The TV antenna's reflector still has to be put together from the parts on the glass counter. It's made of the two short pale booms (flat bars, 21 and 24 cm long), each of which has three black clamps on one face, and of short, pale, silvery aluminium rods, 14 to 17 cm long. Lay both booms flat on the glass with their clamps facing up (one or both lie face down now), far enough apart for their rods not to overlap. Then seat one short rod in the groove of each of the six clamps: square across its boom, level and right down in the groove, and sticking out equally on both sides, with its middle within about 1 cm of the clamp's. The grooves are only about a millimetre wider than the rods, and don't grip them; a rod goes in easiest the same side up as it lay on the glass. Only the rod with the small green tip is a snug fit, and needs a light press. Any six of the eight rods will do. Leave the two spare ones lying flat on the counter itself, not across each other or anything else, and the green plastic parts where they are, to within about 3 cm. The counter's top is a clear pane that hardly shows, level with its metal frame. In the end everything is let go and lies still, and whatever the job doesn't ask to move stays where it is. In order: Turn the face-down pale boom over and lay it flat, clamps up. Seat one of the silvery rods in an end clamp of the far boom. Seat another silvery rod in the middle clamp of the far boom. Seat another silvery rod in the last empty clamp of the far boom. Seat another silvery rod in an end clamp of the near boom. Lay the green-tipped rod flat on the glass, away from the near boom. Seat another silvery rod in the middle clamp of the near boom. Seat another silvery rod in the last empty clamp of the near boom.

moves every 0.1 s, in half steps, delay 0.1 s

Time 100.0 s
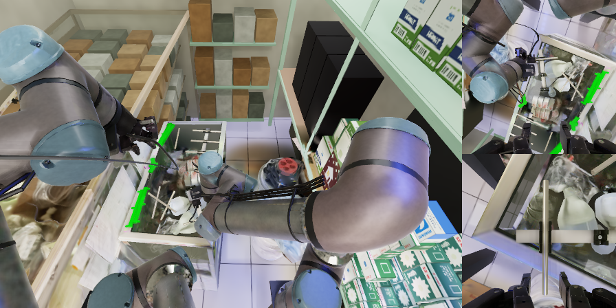C548 R483712362500600500462500592037 L446604349513592538406524474036

R500496502
hold
hold
hold
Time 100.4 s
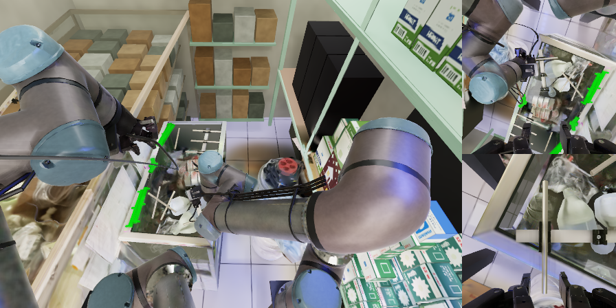C548 R483712362500600500462500593037 L446604349513592538406524474036

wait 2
R496500500
R488500503500508500500
R473498505500516500500
R457498510500528500500
R438498512500538500500
R420498514500548500500
R406498517500556500500
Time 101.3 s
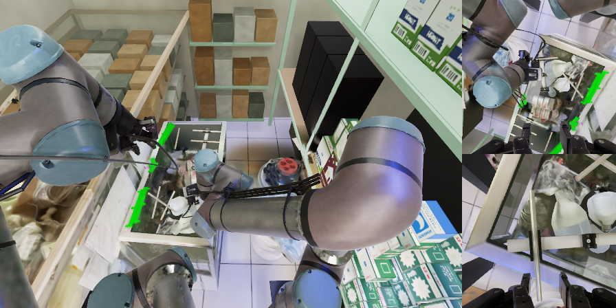C548 R477711364500600500474500597037 L446604349513592538406524474036

R394498517500564500500
R386500517500570500500
R380500516500572500500
R378502514500574500500
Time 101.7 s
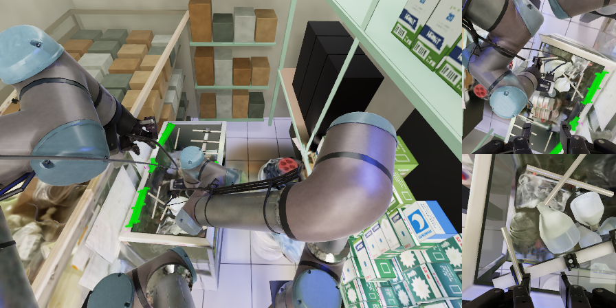C548 R466711366500600500497500600037 L446604349513592538406524474036

R378504510500574498500
R383506508500572498500
R389508505500568498500
R399510502500560500500
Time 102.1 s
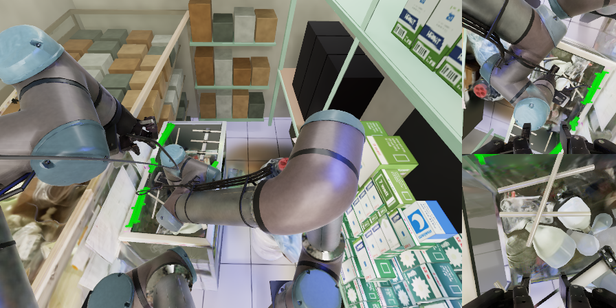C548 R450711368500600500531500595037 L446604349513592538406524474036

R411510501500552500500
R428510499500544500500
R446508499500532500500
R466506499500520500500
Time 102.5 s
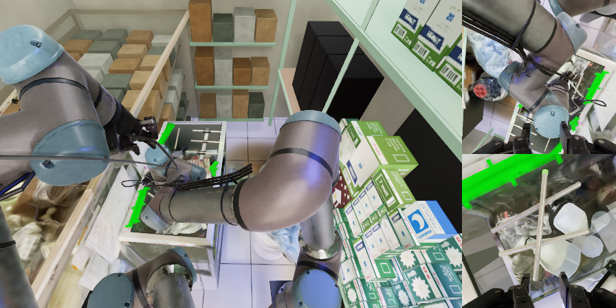C548 R440711368500600500551500586037 L446604349513592538406524474036

R480504498498512500500
R490504499
R494504497
R496504498
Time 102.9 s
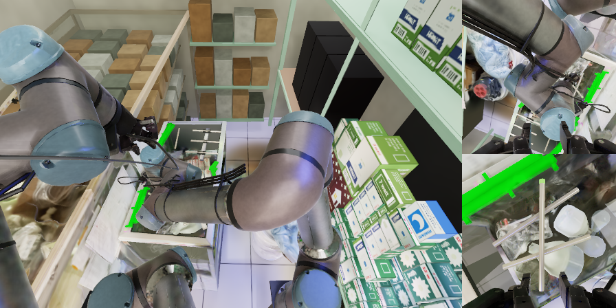C548 R437712368500600500555500584037 L446604349513592538406524474036

R498504498
hold
hold
hold
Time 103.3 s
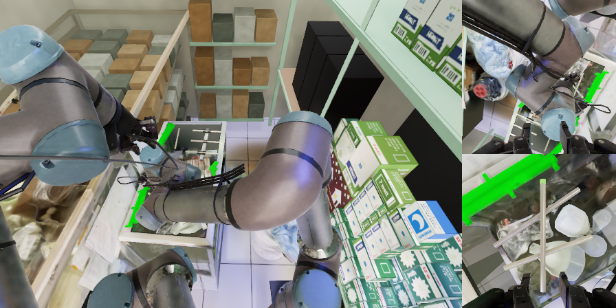C548 R437712368500600500555500583037 L446604349513592538406524474036

hold
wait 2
R500508500502498500490
R500518500502498500490
R500528498502498500490
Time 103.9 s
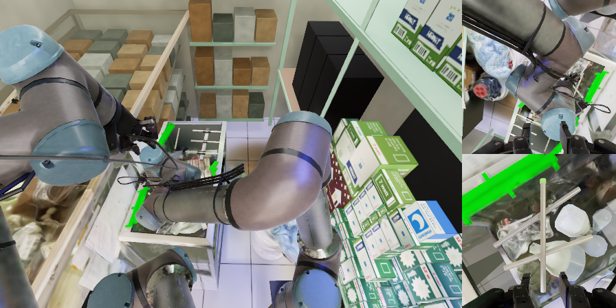C548 R437712368500600500555500584037 L446604349513592538406524474036

R502534498
R502530498
R502528498
R502526498
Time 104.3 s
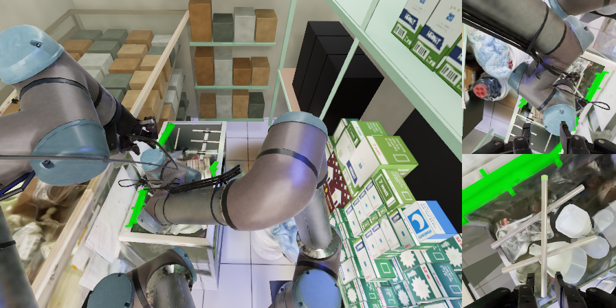C548 R437716367500600500555500584026 L446604349513592538406524474036

R502526498
R502520500
R502514500
R502510500
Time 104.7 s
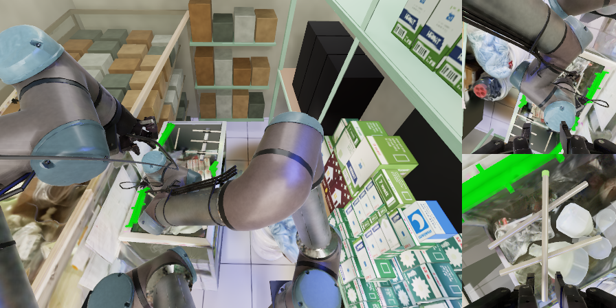C548 R437719367500600500554500584026 L446604349513592538406524474036

R502506500
hold
hold
hold
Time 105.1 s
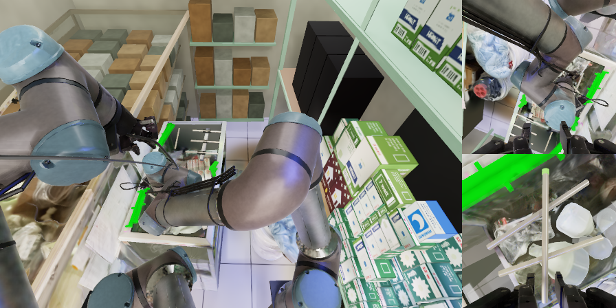C548 R437719367500600500554500584026 L446604349513592538406524474036

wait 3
R500498500500498500492
R500498500500498500492
R500498500500498500492
hold
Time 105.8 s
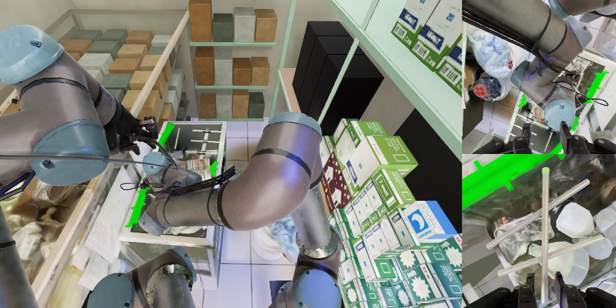C548 R437719367500600500554500584019 L446604349513592538406524474036

hold
hold
hold
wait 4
R498500500500500500482
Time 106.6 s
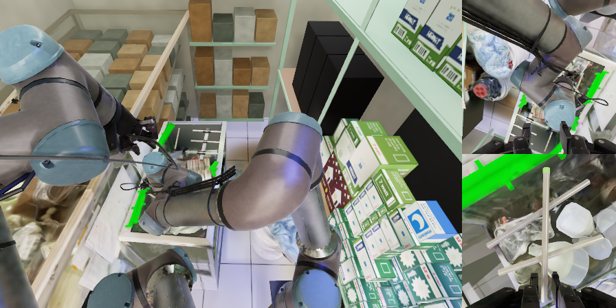C548 R437719367500600500553500584018 L446604349513592538406524474036

R498502500500500500482
R498502500500500500482
hold
R500502500500500500495
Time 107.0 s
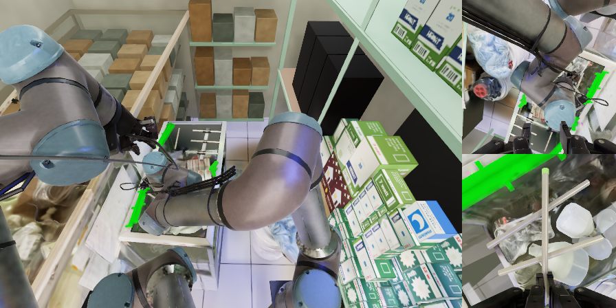C548 R437719367500600500554500584006 L446604349513592538406524474036

R500502500500500500494
R500502500500500500494
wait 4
R502492500
R502484500
R502476500
R500468500
R498462500
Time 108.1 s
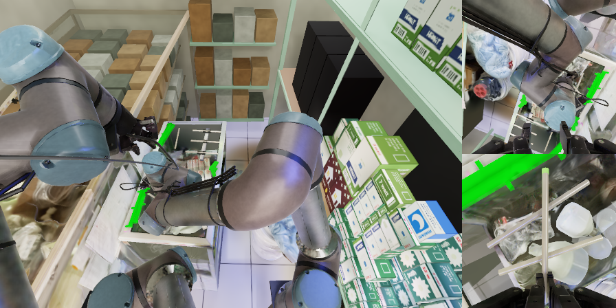C548 R437718367500600500554500584006 L446604349513592538406524474036

R498460500
R500468500
R500476500
R500484500
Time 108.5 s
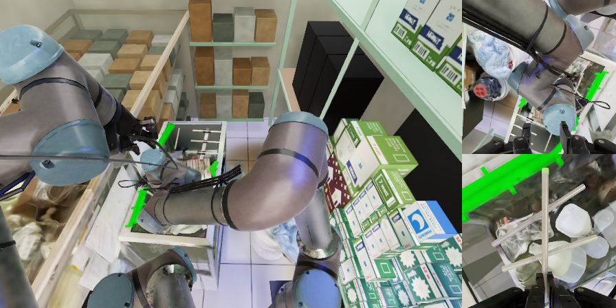C548 R437714367500600500554500584006 L446604349513592538406524474036

R500490502
R498492502
R498494502
R500496500
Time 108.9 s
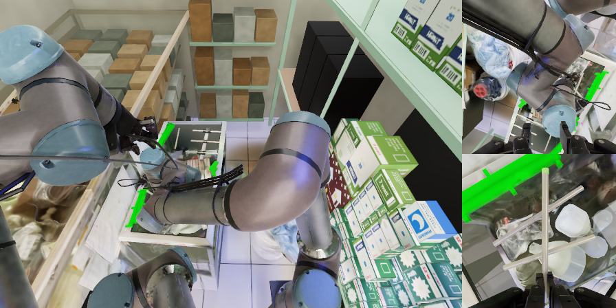C548 R437713367500600500554500584006 L446604349513592538406524474036

hold
hold
hold
hold
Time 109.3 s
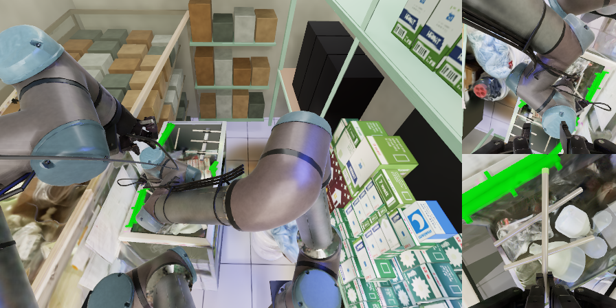C548 R437713367500600500554500584006 L446604349513592538406524474036

hold
R502502504
R502502518498494500494
R502502540498484500494
R505502567498474500494
R509500591500464500494
R517500614500456500494
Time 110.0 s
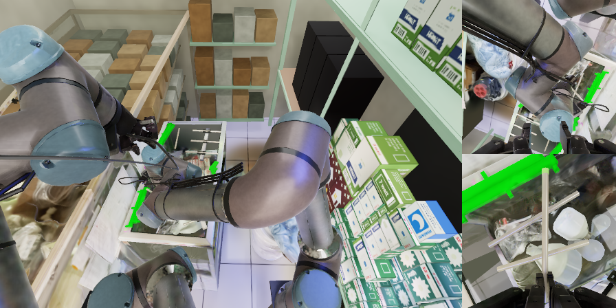C548 R438713373500600500547500588006 L446604349513592538406524474036

R523500633500448500494
R531502648500444498494
R539502655500440498494
R544504657500440500494
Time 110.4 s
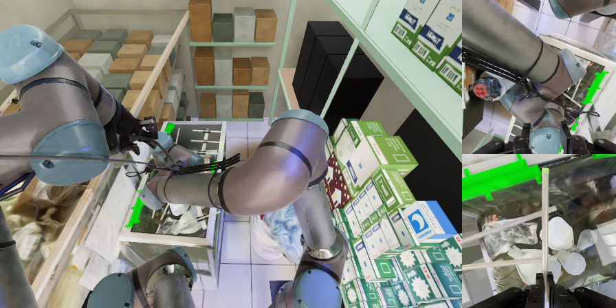C548 R441713389500600500527500596006 L446604349513592538406524474036

R551504654500442500494
R554504644500446500494
R551504628500452500494
R546504605500460500494
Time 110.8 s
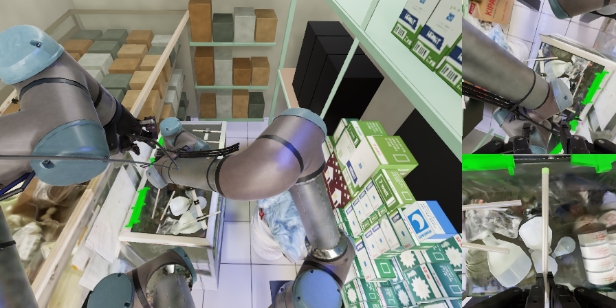C548 R446713405500600500506500600006 L446604349513592538406524474036

R534504578500470500494
R523504551500480500494
R513502529500488500494
R507502515
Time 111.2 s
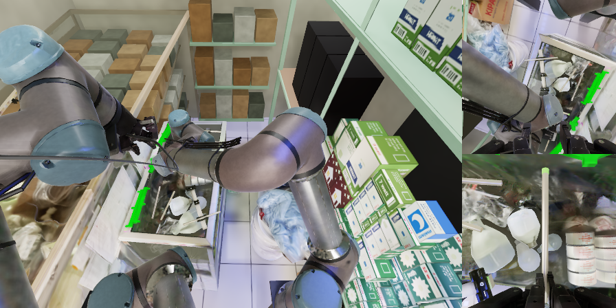C548 R451713415500600500491500600006 L446604349513592538406524474036

R503502508
R502502504
hold
hold
